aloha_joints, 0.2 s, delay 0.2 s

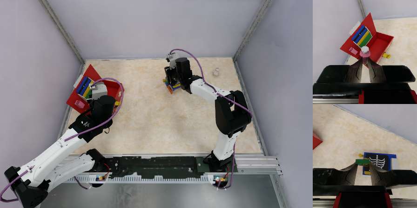R joints 25 107 76 1 -2 -2, 484 -77 137, 76 40 -51, 46 -89 0, 38. L joints -39 50 44 -28 -64 -12, 260 292 230, 84 48 -27, 39 -86 -32, 16. Camera -107 -19 862, 48 3 -88, 0 -100 -3
[-0.675, 0.878, 0.763, -0.485, -1.112, -0.208, 0.18, 0.433, 1.867, 1.329, 0.022, -0.037, -0.042, 0.43]

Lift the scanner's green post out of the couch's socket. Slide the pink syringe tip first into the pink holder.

[-0.216, 0.928, 0.599, 0.238, -0.953, 0.245, 0.00, 0.344, 1.857, 1.391, -0.081, -0.467, -0.288, 0.00]
